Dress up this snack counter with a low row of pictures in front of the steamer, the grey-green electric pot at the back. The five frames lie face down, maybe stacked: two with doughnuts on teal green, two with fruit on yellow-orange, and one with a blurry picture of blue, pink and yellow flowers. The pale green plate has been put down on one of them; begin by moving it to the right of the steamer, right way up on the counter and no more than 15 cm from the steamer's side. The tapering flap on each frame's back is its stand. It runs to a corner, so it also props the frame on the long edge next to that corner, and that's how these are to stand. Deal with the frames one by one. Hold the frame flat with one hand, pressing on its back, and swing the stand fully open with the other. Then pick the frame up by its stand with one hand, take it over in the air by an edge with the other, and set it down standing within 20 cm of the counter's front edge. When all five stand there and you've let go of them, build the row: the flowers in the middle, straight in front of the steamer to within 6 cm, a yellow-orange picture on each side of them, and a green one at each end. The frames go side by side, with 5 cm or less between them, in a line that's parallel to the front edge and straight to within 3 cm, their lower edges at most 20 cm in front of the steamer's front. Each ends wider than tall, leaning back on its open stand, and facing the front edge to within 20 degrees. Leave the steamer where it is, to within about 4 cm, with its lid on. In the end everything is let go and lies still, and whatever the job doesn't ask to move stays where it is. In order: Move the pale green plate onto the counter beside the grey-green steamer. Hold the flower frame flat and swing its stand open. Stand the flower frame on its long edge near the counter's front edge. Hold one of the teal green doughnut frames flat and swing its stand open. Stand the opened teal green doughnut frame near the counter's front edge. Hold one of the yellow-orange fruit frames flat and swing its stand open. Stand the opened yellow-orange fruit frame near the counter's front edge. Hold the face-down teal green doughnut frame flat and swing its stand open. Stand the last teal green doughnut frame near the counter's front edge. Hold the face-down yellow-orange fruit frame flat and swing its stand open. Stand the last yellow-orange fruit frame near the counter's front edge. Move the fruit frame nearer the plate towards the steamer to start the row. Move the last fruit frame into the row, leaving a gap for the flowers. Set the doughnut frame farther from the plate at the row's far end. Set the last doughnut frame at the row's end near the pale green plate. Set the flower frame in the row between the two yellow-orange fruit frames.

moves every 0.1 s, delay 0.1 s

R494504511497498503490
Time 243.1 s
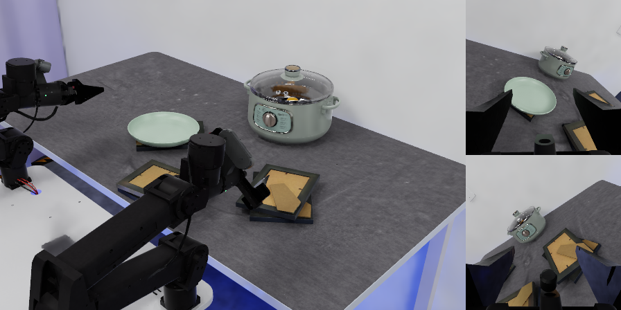C530 R505644495554519582560560447088 L411645584586513549550462422088

R489508521495497506490
R484512535492496510484
R481512543491496512489
R477514550490495514484
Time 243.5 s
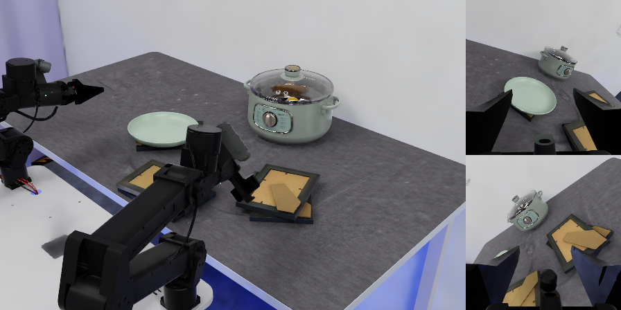C530 R499649505544533583558561445071 L411645584586513549550462422088

R475515553489495514489
R474516555489495515484
R473516555489494515489
R472517555488494516484
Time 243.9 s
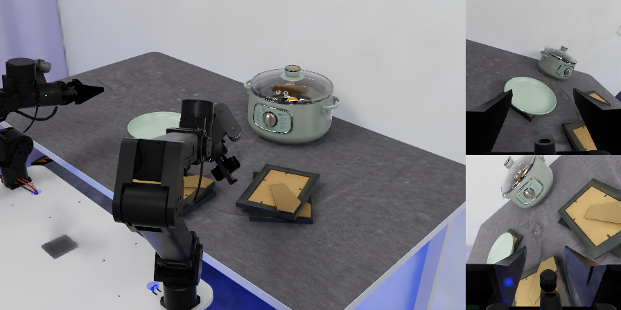C530 R489655526529553579551562440051 L411645584586513549550462422088

R470519555487493516489
R470521553487492516490
R469522553486492516495
R469521553486492517500
